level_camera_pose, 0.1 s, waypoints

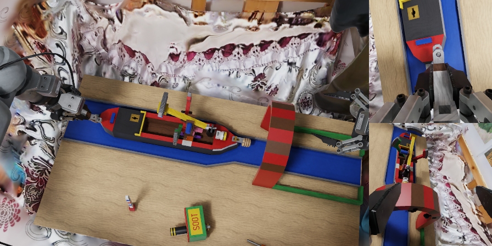R 282 820 380, -72 50 48, 28 -43 86, 85. L -257 1036 478, 38 92 9, -26 20 -94, 14. Camera 1290, 0 92 40, 100 0 0
R570705345428550548528457586085 L436759370538592509474520406014

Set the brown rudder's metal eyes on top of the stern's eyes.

R570705345428550548528457586086 L428764375528596508475515404000
